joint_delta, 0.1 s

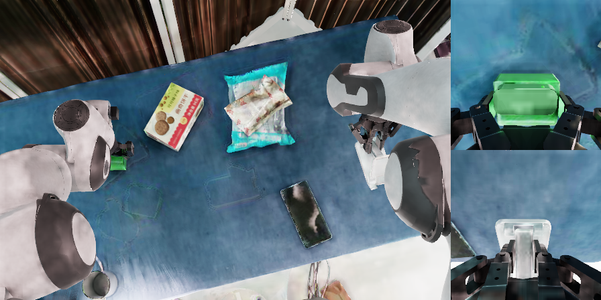R joints -7 48 -7 -107 -2 126 -58, 459 -390 122, -50 -1 -86, 3 -100 -1, 19. L joints 7 61 -6 -103 16 162 -45, 589 245 30, -1 -1 -100, -20 -98 1, 64. Camera 252 17 1245, 23 -5 -97, -21 -98 0

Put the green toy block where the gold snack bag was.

R500500500500500500500481 L500500500500500500500521
